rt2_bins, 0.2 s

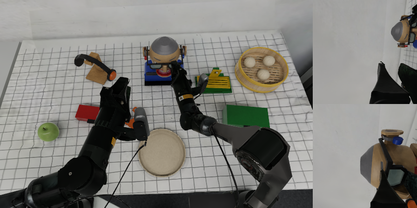R 466 -63 219, 98 20 0, 0 0 -100, 31. L 265 83 426, 95 -27 -13, -14 -2 -99, 26. Camera 4 3 857, 44 1 -90, -3 -100 -3

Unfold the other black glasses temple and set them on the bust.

0 128 128 128 128 128 128 203 128 128 128 128 128 128 188
